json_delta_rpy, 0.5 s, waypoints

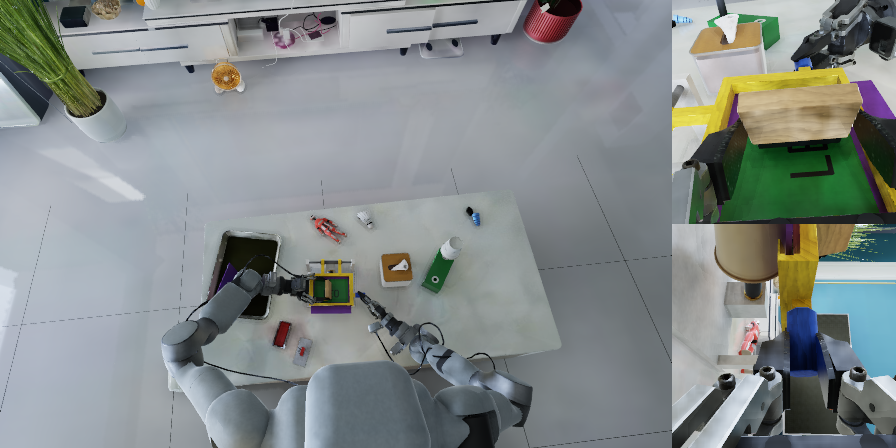R 405 -74 98, 74 67 1, -2 1 100, 18. L 422 43 123, -5 -93 -37, -100 6 -1, 64. Camera 69 29 1474, 42 -2 -91, -7 -100 -1

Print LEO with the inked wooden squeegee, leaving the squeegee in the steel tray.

{"right": {"position": {"x": 0.1, "y": -24.2, "z": -0.9}, "rotation": {"roll": -0.3, "pitch": 0.0, "yaw": -0.5}, "grip": 0.00}, "left": {"position": {"x": -1.4, "y": 4.3, "z": -3.9}, "rotation": {"roll": 0.8, "pitch": 0.4, "yaw": 0.0}, "grip": 0.23}}
